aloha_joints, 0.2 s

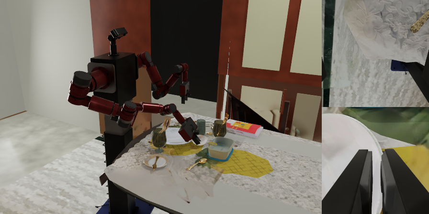R joints 158 -113 1 24 43 -47 -112, 613 -88 38, 59 13 -79, -3 -98 -18, 6. L joints -115 -90 105 -117 -10 140 -23, 381 434 120, 2 -1 -100, 3 -100 1, 78. Camera 937 -1680 859, -32 88 -34, 94 34 0
[-2.015, -1.576, 1.836, -2.040, -0.172, 2.442, -0.404, 1.00, 2.750, -1.967, 0.026, 0.411, 0.749, -0.828, -1.955, 0.08]

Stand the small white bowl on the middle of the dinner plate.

[-2.015, -1.576, 1.836, -2.040, -0.172, 2.442, -0.404, 1.00, 2.766, -1.932, 0.053, 0.505, 0.717, -0.886, -1.925, 0.00]
